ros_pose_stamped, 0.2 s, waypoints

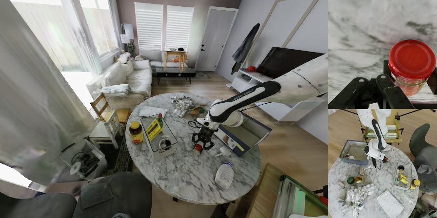R 481 57 23, -16 56 -81, -96 -27 0, 44. Camera 381 449 609, 60 -50 -63, -61 -79 5
pose: {position: {x: 0.4811, y: 0.0574, z: 0.0233}, orientation: {x: -0.758, y: 0.577, z: 0.243, w: 0.183}}
gripper: {position: 0.0438}

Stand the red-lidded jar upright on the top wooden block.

pose: {position: {x: 0.4812, y: 0.0539, z: 0.0348}, orientation: {x: -0.758, y: 0.581, z: 0.234, w: 0.179}}
gripper: {position: 0.0038}
